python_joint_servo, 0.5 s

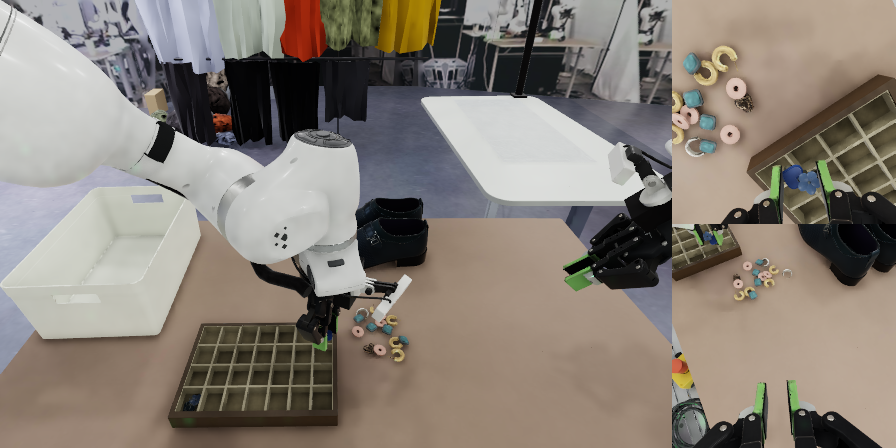R joints -11 -58 -1 -166 37 113 -91, 310 -339 207, 22 53 -82, 92 -38 0, 22. L joints -42 -1 -8 -133 2 133 67, 323 23 64, -1 1 -100, -90 44 2, 36. Camera -95 4 577, 82 0 -57, 0 -100 0
right.servo_j([-0.188, -1.004, -0.022, -2.899, 0.652, 1.972, -1.581])
right.gripper.move(0.022)
left.servo_j([-0.728, -0.015, -0.137, -2.320, 0.040, 2.318, 1.174])
left.gripper.move(0.036)

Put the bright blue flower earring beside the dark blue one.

left.servo_j([-0.643, -0.466, -0.142, -2.784, -0.049, 2.349, 0.504])
left.gripper.move(0.000)
